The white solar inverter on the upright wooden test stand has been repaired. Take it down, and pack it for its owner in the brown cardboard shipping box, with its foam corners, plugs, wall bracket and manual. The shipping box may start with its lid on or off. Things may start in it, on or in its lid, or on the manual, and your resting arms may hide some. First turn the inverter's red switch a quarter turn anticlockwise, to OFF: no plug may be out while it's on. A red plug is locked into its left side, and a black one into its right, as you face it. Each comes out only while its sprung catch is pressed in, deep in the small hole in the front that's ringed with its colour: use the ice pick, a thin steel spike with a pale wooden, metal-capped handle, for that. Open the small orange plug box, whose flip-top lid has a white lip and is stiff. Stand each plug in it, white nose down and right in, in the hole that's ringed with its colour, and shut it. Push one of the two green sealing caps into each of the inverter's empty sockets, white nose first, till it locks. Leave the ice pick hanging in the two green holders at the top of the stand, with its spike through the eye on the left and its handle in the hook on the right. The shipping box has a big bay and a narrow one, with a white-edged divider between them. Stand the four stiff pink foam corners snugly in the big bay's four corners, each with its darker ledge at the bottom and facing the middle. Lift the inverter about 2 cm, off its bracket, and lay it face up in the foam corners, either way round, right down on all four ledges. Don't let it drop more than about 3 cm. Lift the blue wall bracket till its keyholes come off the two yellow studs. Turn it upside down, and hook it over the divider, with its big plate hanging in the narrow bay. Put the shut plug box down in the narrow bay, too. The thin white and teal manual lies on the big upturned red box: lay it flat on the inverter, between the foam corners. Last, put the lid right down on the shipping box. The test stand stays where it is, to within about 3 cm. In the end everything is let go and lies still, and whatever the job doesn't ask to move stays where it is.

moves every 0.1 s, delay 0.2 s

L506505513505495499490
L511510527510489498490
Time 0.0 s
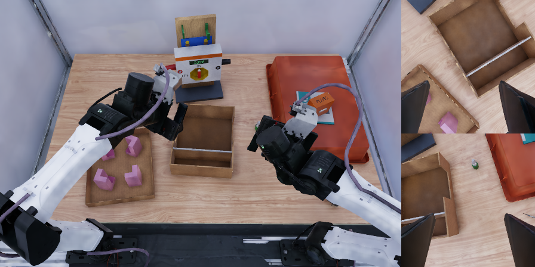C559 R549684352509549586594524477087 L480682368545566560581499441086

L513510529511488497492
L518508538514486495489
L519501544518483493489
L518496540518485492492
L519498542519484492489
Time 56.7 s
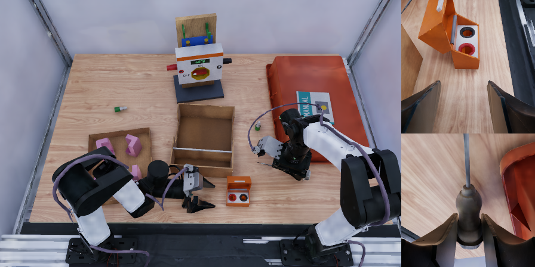C559 R577728348500600502536499593029 L512729328598521501501500400057

R501489496
R500489499
R500489501
R499490502
R499491504
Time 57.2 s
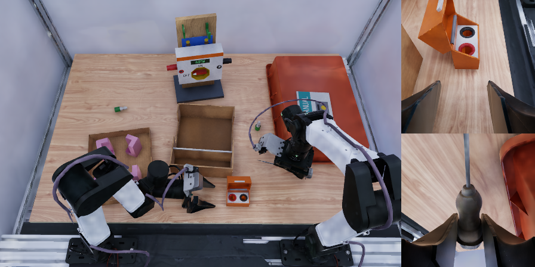C559 R577727346501600498536501593029 L512729328598521501501500400057

R499494503
R499498501
hold
hold
hold
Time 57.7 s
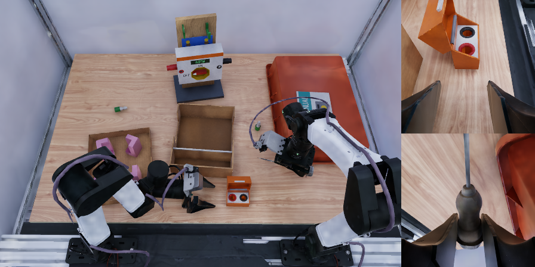C559 R577724347500600501536499593029 L512729328598521501501500400057

R491494505498503505490 L487493496506501500500
R482486509496505511490 L474486493513501499500
R477483511495507513490 L469482491516501498500
R469482511492509518490 L471474497522502497500
R466482506488511521490 L475474503524503497500
R461479506486513524490 L475476507526503499500
R458476508485514526490 L476478508526503500500
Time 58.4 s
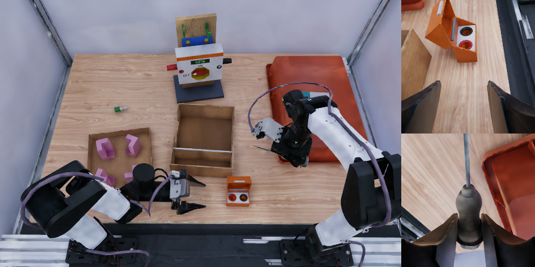C559 R570716353487599500540505592029 L503720327599516504501519402057

R456475507485514527490 L478482508526503501500
R455474506484514527490 L480485509525504502500
R455473506484514528490 L483485512525504501505
R454471508483514528490 L486481514526504501505
R454471509483514529490 L490475517527504499500
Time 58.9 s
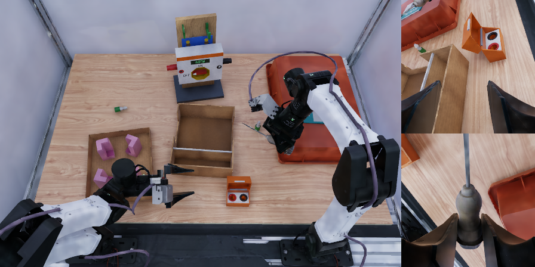C559 R556705359460592494547526584029 L494709332599510509503552414059

R453470510483515529490 L493467520530504498500
R453469510484515529490 L495464523531505497500
R453467512484515530490 L495464525531505497500
R453466515484514530490 L497464527531504497500
R452465517484513531490 L498463528532504496500
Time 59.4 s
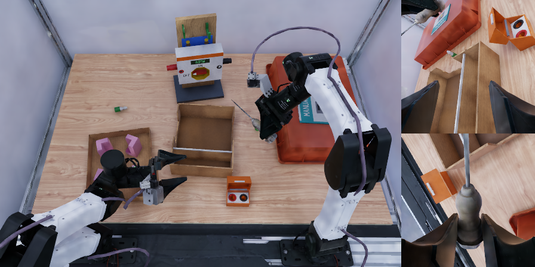C559 R543694365435576492548549573029 L490700340599506510502576435062

R451465517485513531490 L501460529533504496500
R450464518486512531490 L501457531534503495500
R450462522488512532490 L503456533535503495505
R450460523489512532490 L503457534535503495505
R451460523489511532490 L504458536535502496500
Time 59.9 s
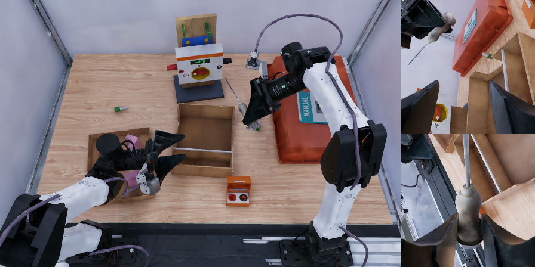C559 R529683370416554495542572556029 L490689351600499507503593463063

R454457521490511532490 L505457537535502495500
R455449522493510533490 L507458539535501495500
R456443522496510534490 L509459541534501495500
R467451517499506527490 L511462541531500496500
R476460511500503521490 L511463539529500496500
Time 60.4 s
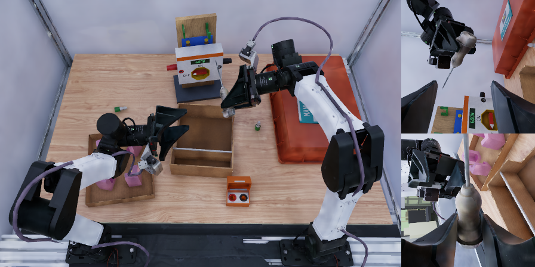C559 R514676377404529505529588537029 L493677365600493501507600499066

R484468504502500516490 L509470534524499496500
R492474499504498511490 L511478529519499497500
R497482496505498507490 L511485524514499498500
R499488494505497505490 L512486520511500498500
R499492493504497504490 L511488518508500499500
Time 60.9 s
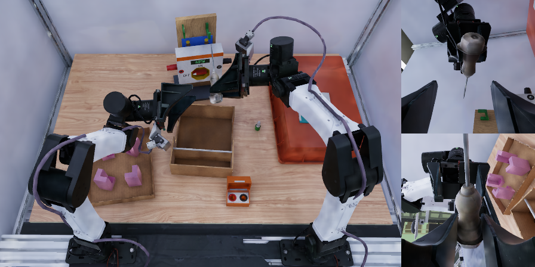C559 R508668382402514510517593533029 L497668378599489498511596527066

R500493493504497503490 L511492515506500499500
R500494494504497503490 L510494512504500499500
R499494496505498502490 L510496512503500499500
R499496498504499502490 L510497512
L509496512502499499500
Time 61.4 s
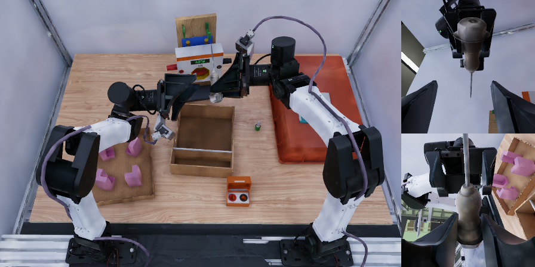C559 R508666380401511508513593535029 L500664382599488497512593536066

L509496511502499499500
R500502502 L507496510
R500502502 L506499509
R500502501 L505500507
R500502501 L504500507
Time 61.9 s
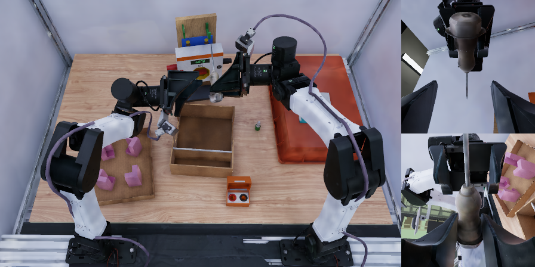C559 R508665380401510508512592537029 L501663384599488495513591539066

R500502501 L505500507
R500502501 L504500507
R500502501 L504500506
R500502501 L502500505
R500502501 L500499504
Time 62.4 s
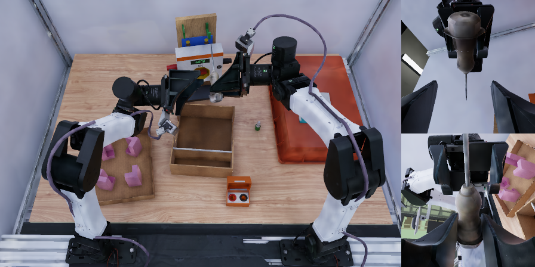C559 R508665380401510508512592537029 L502663385599488495513591539066

R500502501 L500499503
R500502501
R500502501
R500502501
R500502501
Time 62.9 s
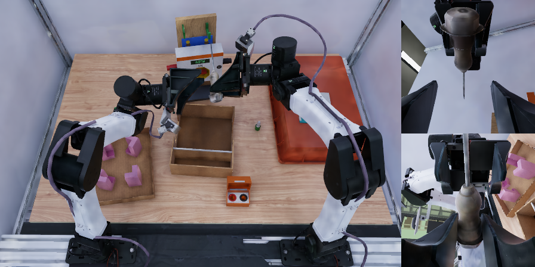C559 R508665380401510508512592537029 L503663386599487497513592538066

R500502501
L505499499501501501500
L511498499
L515497499501502502500
L517498499
L515499501
L513500501499501502500
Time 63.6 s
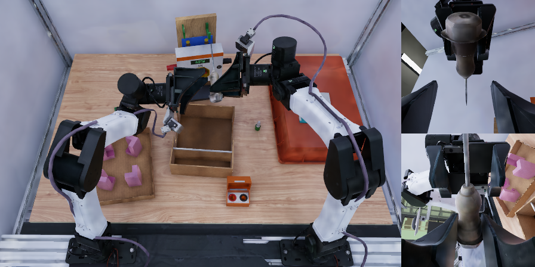C559 R508666380401510508512592537029 L507662386599488495513591539066

L511500501
L507501502
L507502501
L507502501
L509501500
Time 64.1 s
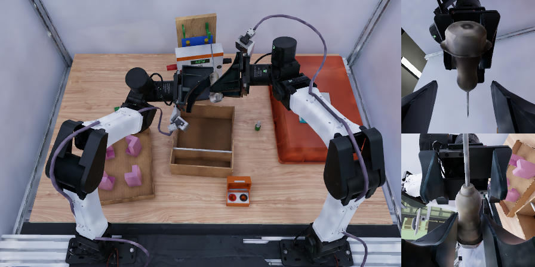C559 R508666380401510508512592537029 L511661386599490494512591539066

L509500500500501501500
L506500500
L502501500
L500501500
hold
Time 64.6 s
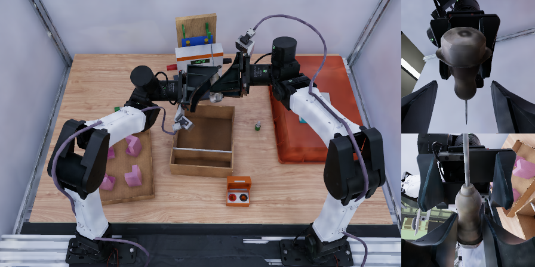C559 R508666380401510508512592537029 L513661386599490494511592539066

hold
hold
hold
hold
L500500499501501500460
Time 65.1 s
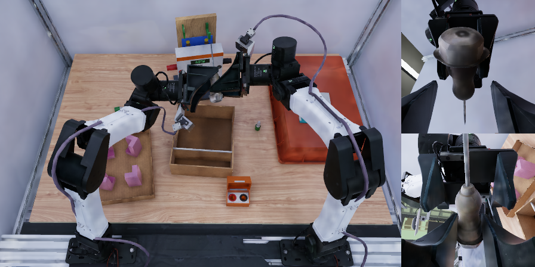C559 R508666380401510508512592537029 L513662386599491494511592538066

L500500499501501500460
L500500499501501500460
L500500499500500500471
L500499499501500500475
L500499499501500500476
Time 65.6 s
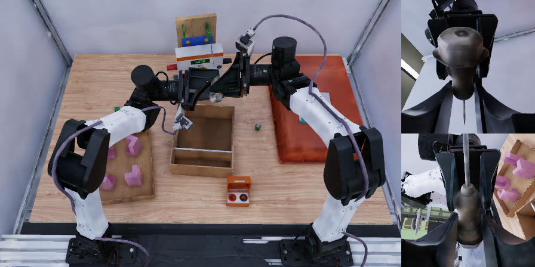C559 R508666380401510508512592537029 L514662386599491494511592538024

L500499499500500500476
hold
R500500500500500500518
R500500500500500500518
R500500500500500500517
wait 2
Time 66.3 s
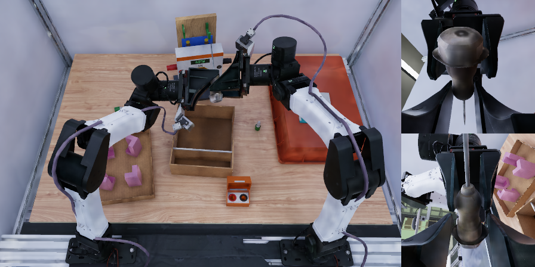C559 R508666380401510508512592537046 L514662386599491494511592538024

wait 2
R511499500
R521498500
R530497498
R536496496
R531498508498503502500
R524501518496507504500
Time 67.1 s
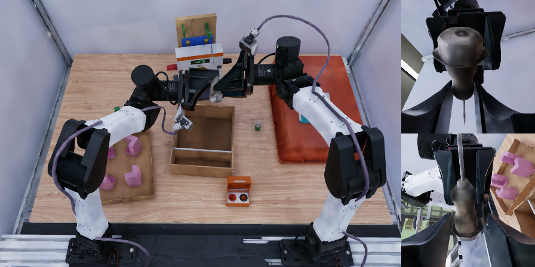C559 R514667382401511509513593535046 L514662386599491494511592538024

R518503528495510506500
R512503524496508505500
R512508532495511505500
R512510536495513506500
R515512543494515507500
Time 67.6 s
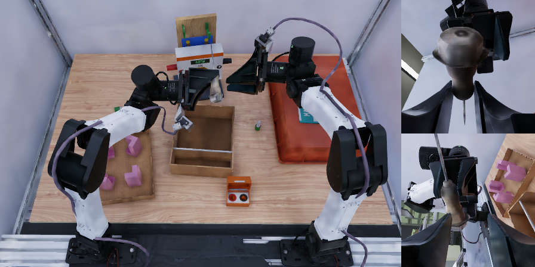C559 R520669389402508517512595528046 L514662386599491494511592538024

R513510536496513506500
R514512536495514506500 L504512501496500501490
R514511536496514506500 L509524504492499502490
R515514540496515506500 L514536506488498503490
R514514535497513505500 L513539509487497503490
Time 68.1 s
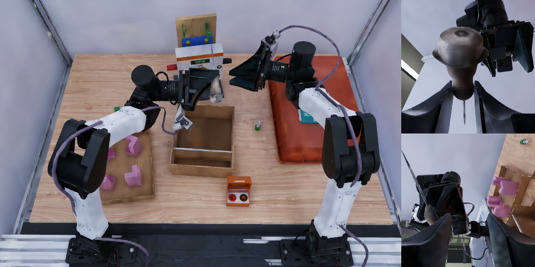C559 R523675401405504530510598518046 L514662386599491493511592538024

R515516536497514505500 L513550513484496504490
R515512536499514506500 L513556516482495505490
R516513540499515506500 L515559516481495505490
R514509535500513506500 L512551513484496504490
R515509536500513505500 L512552512484496504490
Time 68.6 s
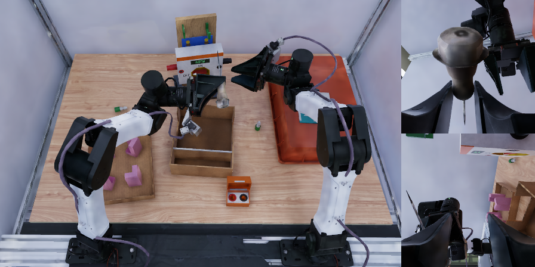C559 R526687413409504542507600506046 L520672387600493496508596527024

R515505537502514506500 L512552512484496504490
R515504539503514506500 L513552511484496504490
R515504535503513505500 L512548509486496504490
R507499531503510504500 L509540512489497503490
R500490528505508503500 L506532514491497502490
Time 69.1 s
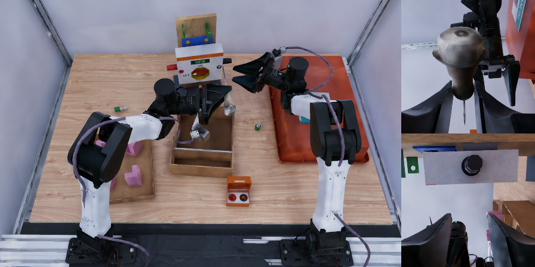C559 R529699424415504553502600497046 L525687390600497500503599510024

R495483526507506503500 L504528515492497502490
R492483522506505502500 L504523515493498501490
R494486515505503502500 L503514515496499501490
R495487509504502501500 L502509516
R499488507504502501500 L500509516
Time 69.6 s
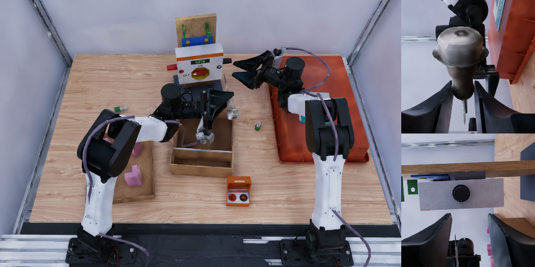C559 R529700431419502559500600497046 L526694393600500503500600502024

R501487506504502501500 L498510516
R502487506504502501500 L497512515
R501487506504502501500 L496513515
R501488505504502501500 L495513514
R501491504503501501500 L495512511
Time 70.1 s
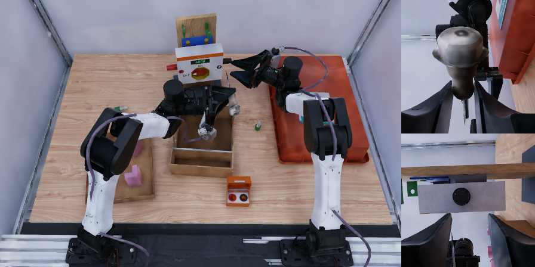C559 R528699432419501559500600498046 L528694396600499503501600502024

R501495502 L496512509
R500497501 L497511507
R500499500 L497511507
L497511507
L496511506
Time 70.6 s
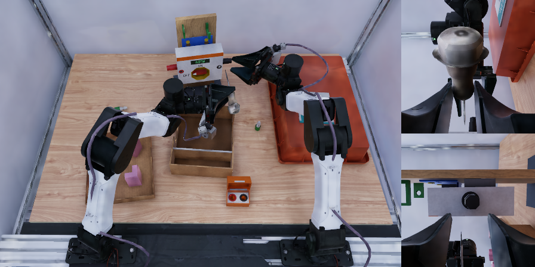C559 R528697433420499560499600500046 L528694397600500504500600501024

R500502500 L497507503
hold
L501497499
L501497499
L501497499
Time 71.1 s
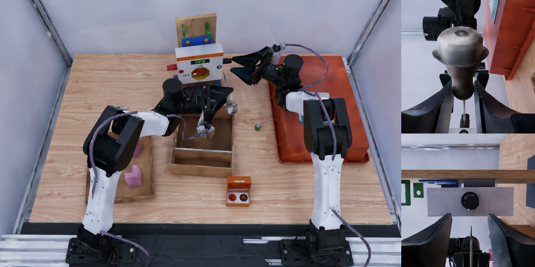C559 R528697433420499560499600500046 L526697399600501504499600499024

L501498499
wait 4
R497500502 L499499503500498500490
R493500505 L498500507500495500490
R493500505 L498500507500496500490
R491502505 L498499508500495500490
R491505505 L498499509500494500490
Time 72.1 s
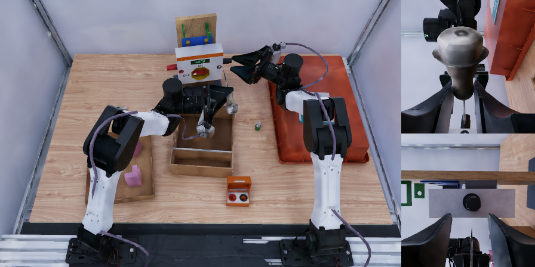C559 R527696434420498559499600502046 L526697399600501504499600499024

R491506506 L498499510500493500490
R491507507497501499500 L497499510500493500490
R491507507497501499500 L497499511500493500490
R491507507497501499500 L497500510500493500490
R494507506497501499500 L497500508500494500490
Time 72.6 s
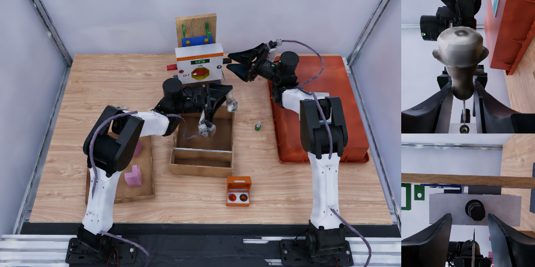C559 R524695436419497559499600503046 L526697402600501509499600499024

R496508504497501499500 L498499507500496500490
R499507502497501499500 L498499505500497500490
R499507502497501499500 L498499504
R499506501497501499500 L499499503
R499506501497501499500 L499499503
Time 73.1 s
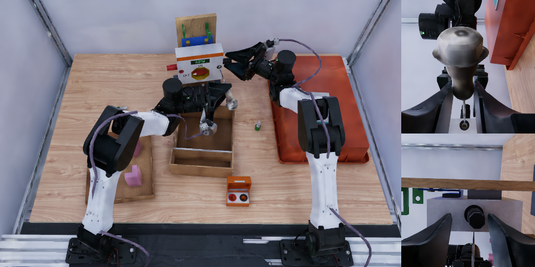C559 R523696437419497559499600503046 L525697403599501512499600499024

R499505501 L500499502
R499504501
R499503500
hold
hold
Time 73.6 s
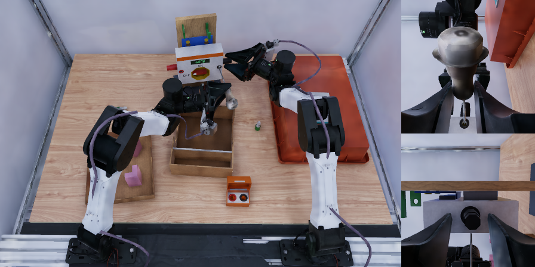C559 R523697437420499560499600500046 L525697404599501514499600499024

hold
hold
R500500500501500500460 L499499503
R500500500500500500460 L499499507
R500500500500500500465 L499499509
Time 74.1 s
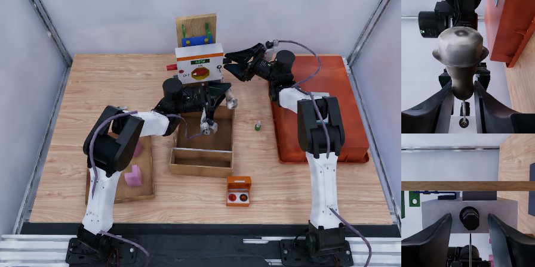C559 R523697437420500560500600500035 L525697404599501514499600499024

R500499500500500500483 L499502511
R504500500500500500483 L498503509
R507500501500500500483 L497504507
R507500501 L497504505
R508500500 L497503505
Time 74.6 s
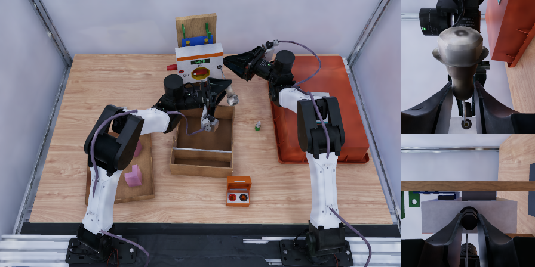C559 R523697437420500560500600500018 L526696406599501514499600498024

R509500500 L497503505
R512500501 L497504505
R512500501 L497504504
R512500502 L498503502
R510500501 L497502502
R507500501 L497502502
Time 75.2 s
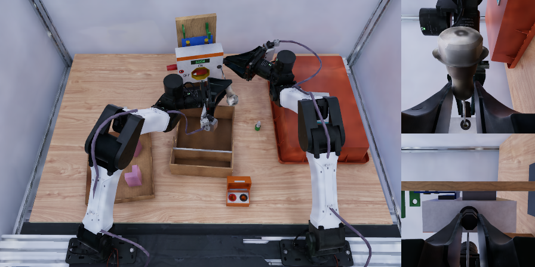C559 R524697437420500560500600500018 L526696406599501513499600498024

R506500501 L498502502
R506500501 L498501502
R506500501 L498501502
R505500501 L498501502
R503500500 L498501502
